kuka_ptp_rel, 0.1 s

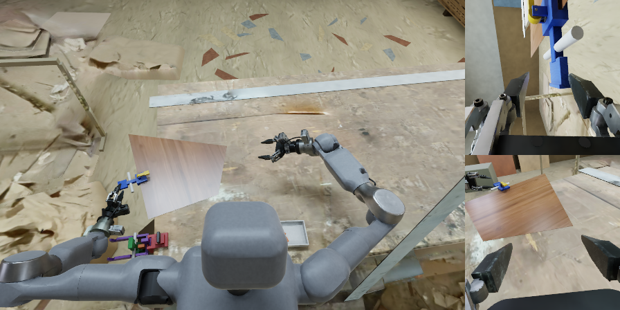R joints 23 36 -63 70 68 -2 -59, 608 -126 156, 19 88 -43, 98 -21 1, 87. L joints 61 6 28 -97 2 0 -47, 457 544 26, 97 -4 -23, -23 2 -97, 50. Camera -113 31 1141, 57 -2 -82, 0 -100 2

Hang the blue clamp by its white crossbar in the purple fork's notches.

R: PTP_REL {A1 0.01, A2 0.05, A3 -0.05, A4 0.01, A5 -0.03, A6 -0.12, A7 0.00}
R: GRIP(86.4)
L: PTP_REL {A1 0.10, A2 -0.53, A3 -0.11, A4 0.38, A5 0.27, A6 0.04, A7 0.06}
L: GRIP(50.6)
